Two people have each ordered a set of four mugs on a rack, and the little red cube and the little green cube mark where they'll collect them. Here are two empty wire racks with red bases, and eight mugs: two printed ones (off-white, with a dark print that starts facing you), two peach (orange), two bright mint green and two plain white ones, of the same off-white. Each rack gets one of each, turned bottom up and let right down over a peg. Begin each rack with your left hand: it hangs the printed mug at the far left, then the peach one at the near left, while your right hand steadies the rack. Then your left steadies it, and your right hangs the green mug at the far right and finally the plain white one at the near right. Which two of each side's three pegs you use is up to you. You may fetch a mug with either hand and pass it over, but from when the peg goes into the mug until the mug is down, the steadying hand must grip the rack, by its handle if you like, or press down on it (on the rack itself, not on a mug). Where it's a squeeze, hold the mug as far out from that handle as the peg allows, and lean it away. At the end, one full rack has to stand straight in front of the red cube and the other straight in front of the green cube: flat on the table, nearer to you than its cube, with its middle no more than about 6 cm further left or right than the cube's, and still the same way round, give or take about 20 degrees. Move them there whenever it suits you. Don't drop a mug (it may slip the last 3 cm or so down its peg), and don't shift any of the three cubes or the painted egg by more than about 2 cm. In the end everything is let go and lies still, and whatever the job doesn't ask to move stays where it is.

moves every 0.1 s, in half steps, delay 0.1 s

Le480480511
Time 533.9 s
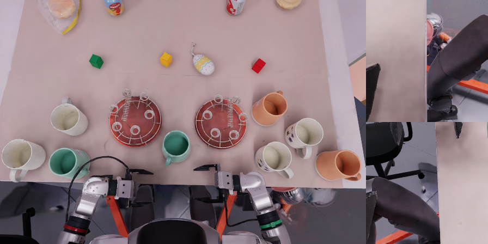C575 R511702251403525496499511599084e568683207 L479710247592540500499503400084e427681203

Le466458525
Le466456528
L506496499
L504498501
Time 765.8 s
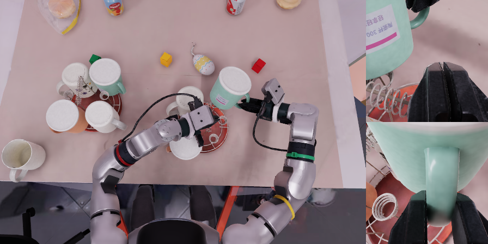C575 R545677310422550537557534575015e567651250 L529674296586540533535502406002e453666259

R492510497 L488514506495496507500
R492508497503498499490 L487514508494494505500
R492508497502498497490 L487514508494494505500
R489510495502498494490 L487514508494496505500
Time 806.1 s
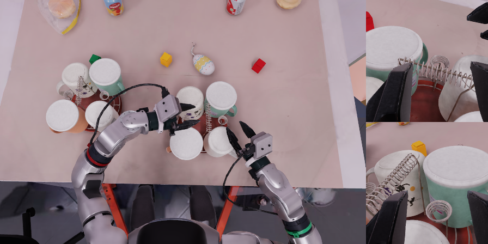C575 R537669292456519588589515542041e578667211 L511663296593527526530488405039e440664254

R456486521498524520500 L452472496502492480500
R458494515494522520500 L450472495502492480500
R461502507486520520500 L451474493502492480500
R464508502482520519500 L452476496503492478500
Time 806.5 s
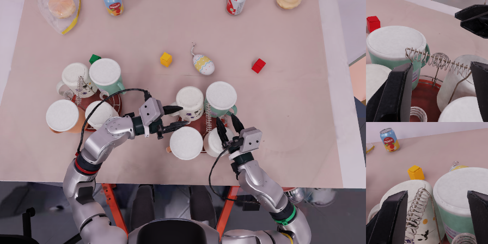C575 R530665297469513594593526527041e575673221 L503661295593519530533483407039e434667248

R467516494476518513500 L453478497504492481500
R472520491477514508500 L460480499504492483500
R476522488478510507500 L465480498505494486500
R484516491485504504500 L478484500505496489500
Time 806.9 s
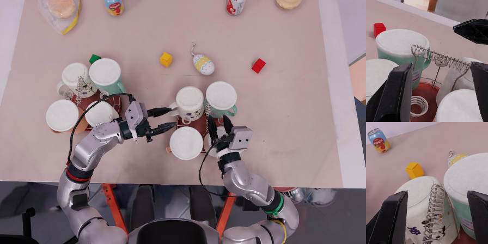C575 R526667297479521595592536513041e570676230 L496660294593511534535479409039e430670243

R487512491489502502500 L480486501504496491500
R488512489488502499500 L480488501503496492500
R486510488488502499500 L477490501503496492500
R486510488488502499500 L477490501503496492500
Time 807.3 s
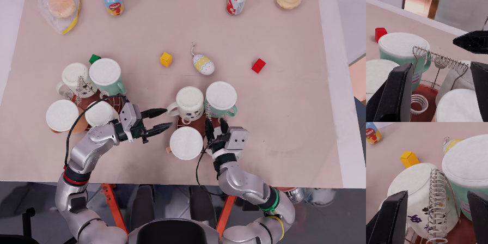C575 R524669295482529594593537507041e569677233 L493660293593507535536478409039e429671241

R486512488487502501500 L477490501503494492500
R485512490487502501500 L477490501503494492500
R488508492492500502500 L482490502503496495500
R491504496 L489490502
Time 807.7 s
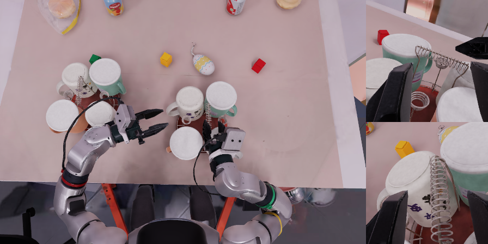C575 R523671294484535592593537502041e567677236 L490660293593504537536476410039e428672239

R494500498 L491492503
R494500498 L492492504
R494500498 L492492504
R496498499 L492492504
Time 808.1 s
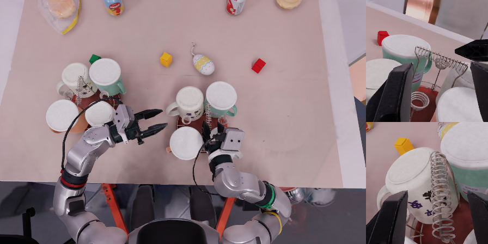C575 R523671294484536592593537501041e567677236 L490659293593503536536476410039e428672238

R496498499 L493494503
R496498499 L496498502
hold
hold
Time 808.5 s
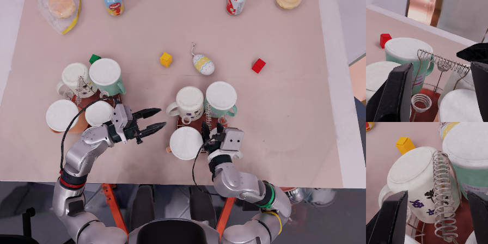C575 R522671294483536592593538502041e567677236 L489659293593502537537477410039e427672238

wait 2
R500508510
R500518522
R500526534
R499526536
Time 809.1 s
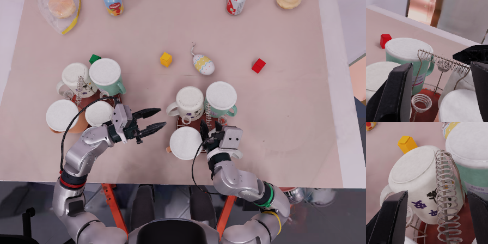C575 R521673295482536591592539503041e566678236 L489659293593502538537477410039e427672238

R501522530
R501514527
R500510524
R500508522
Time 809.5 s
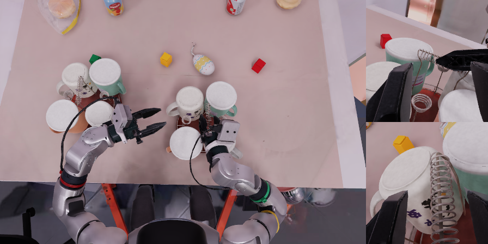C575 R521677300483537591592539502041e565679237 L489659293593502538537477410039e427672238

R499506519
R499504519
R499504519
R501506516
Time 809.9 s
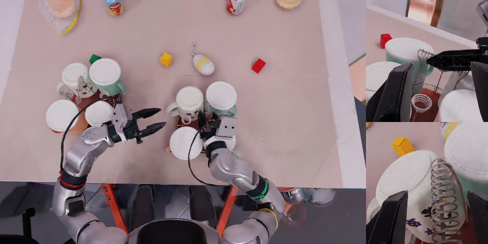C575 R520678303483537591592538502041e563679238 L489659293593502538537477410039e427672238

R500502510501502498460
R501500506501502498460
R502498504501500498475
R502498504504500498484
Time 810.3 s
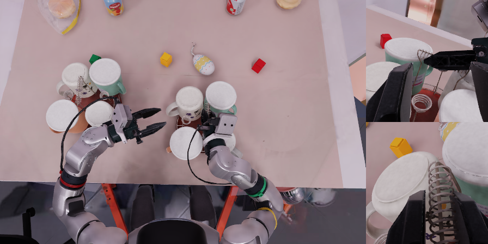C575 R520679305483537591592538501017e563680239 L489659293593502538537477410039e427672238

R502498504504500498484
R503498502502500497484
hold
hold
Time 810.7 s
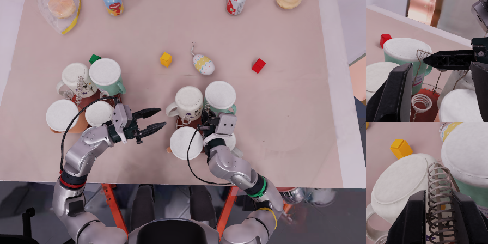C575 R520678305483536592592538502016e563680239 L489659293593502538537477410039e427672238

hold
hold
R502490501
R502480501
R507458500
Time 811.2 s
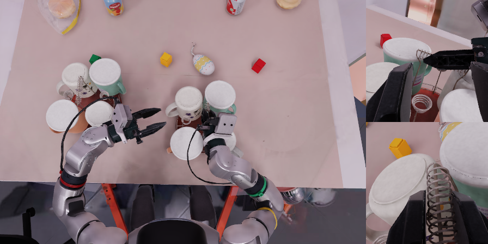C575 R520679305484537591593536502016e563679239 L489659293593502538537477410039e427672238

R512434504503500507490
R541434511507504507487
R561436518512504511487
R574440522515506513487
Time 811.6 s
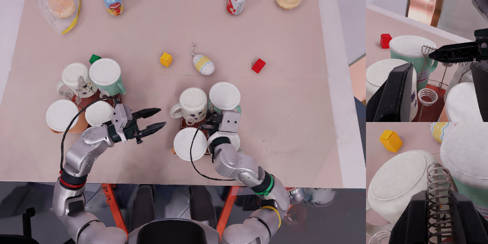C575 R525677304485544588595532500014e566675240 L489659293593502538537477410039e427672238

R575442525517506514490e528484471
R572440526519504515490e521490473
R575440528520506514490
R581438527521508512490
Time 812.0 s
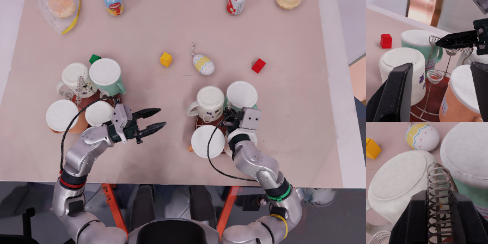C575 R538678306486546588594533498014e572672233 L489659293593502538537477410039e427672238

R584440529519510511490
R584440529520508509490
R586438530521510508490
R590440528521510508490e505490496
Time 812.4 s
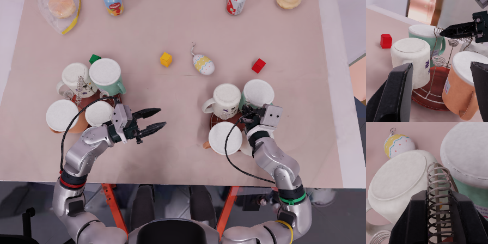C575 R550678308487546588594534496014e575669229 L489659293593502538537477410039e427672238

R590440528521510508490e503492502
R585444528523508506490
R577446526522508503490
R563446522520508502490
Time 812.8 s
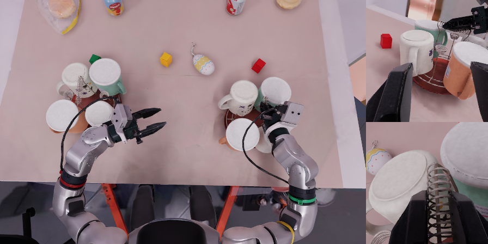C575 R564678311488545589593537494014e576668228 L489659293593502538537477410039e427672238

R543458518518506503490
R527468517518504503490
R519474515519504501490
R515480513516504501490
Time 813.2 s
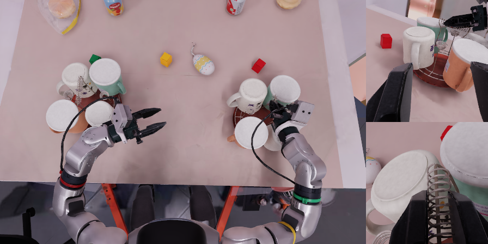C575 R572678312489543590593537493014e576666228 L489659293593502538537477410039e427672238

R512484511514504500490
R510488510512504501490
R509494508510504500490
R510500507507504500490
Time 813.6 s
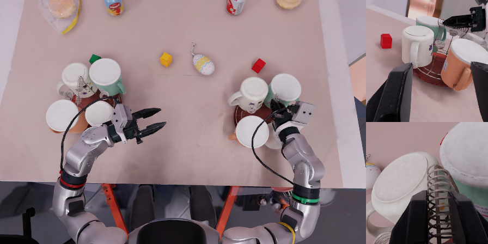C575 R572678313489539592592538495014e576667227 L489659293593502538537477410039e427672238

R508502506504504501490
R508502503
R507502500
R507502500
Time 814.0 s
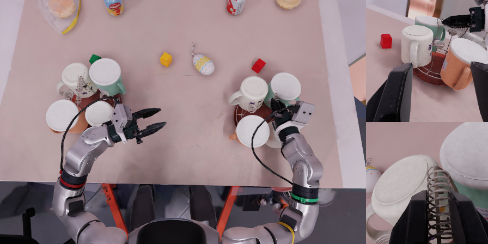C575 R573678314489537592592538496014e576668227 L489659293593502538537477410039e427672238

R506502502
R506502502
R506502502
R507502500
R506502499
R506502499502504501522
R506502499502504501522
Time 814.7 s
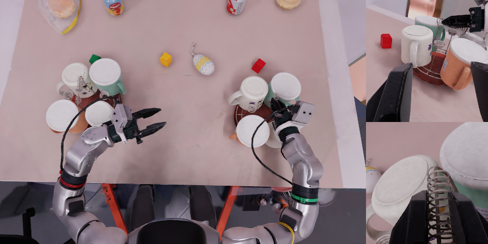C575 R573678314490536593592538495016e576668227 L489659293593502538537477410039e427672238

R503500499500502500517
R501492503
R499492502
R500496500
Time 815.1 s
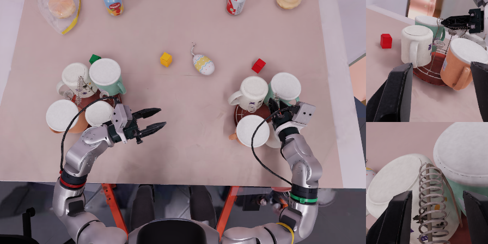C575 R574679314491537593592538494035e576668227 L489659293593502538537477410039e427672238

R500496500
R500496500
hold
R507472500
R513448499497496501500
R502436477504486501505
R487442452510478500505
